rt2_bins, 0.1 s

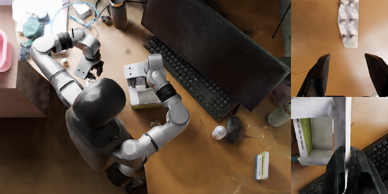R 247 55 152, -5 17 -98, 57 81 11, 9. L 121 230 62, -22 -12 -97, -34 94 -5, 49. Camera -62 -281 1528, 18 20 -96, 74 -67 0

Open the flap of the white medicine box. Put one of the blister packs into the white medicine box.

0 130 131 125 122 134 129 255 128 128 128 128 128 127 99
